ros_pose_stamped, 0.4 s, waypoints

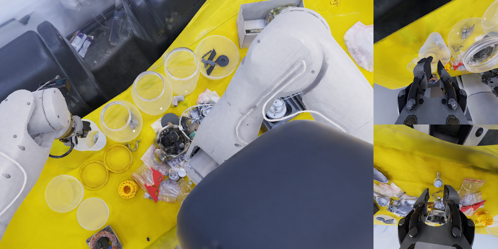R 173 -34 34, -13 -4 -99, -26 96 0, 34. L 452 202 157, -1 0 -100, -34 -94 0, 10. Camera 198 37 979, 15 -10 -98, -55 -84 0
right_pose: {position: {x: 0.1729, y: -0.0338, z: 0.0343}, orientation: {x: 0.133, y: -0.989, z: 0.009, w: 0.065}}
right_gripper: {position: 0.0336}
left_pose: {position: {x: 0.4515, y: 0.2020, z: 0.1570}, orientation: {x: -0.985, y: 0.172, z: 0.004, w: 0.000}}
left_gripper: {position: 0.0099}

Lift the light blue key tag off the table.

right_pose: {position: {x: 0.1651, y: -0.0305, z: 0.0123}, orientation: {x: 0.131, y: -0.989, z: 0.010, w: 0.064}}
right_gripper: {position: 0.0343}
left_pose: {position: {x: 0.4535, y: 0.2015, z: 0.1941}, orientation: {x: -0.985, y: 0.171, z: 0.001, w: 0.000}}
left_gripper: {position: 0.0100}
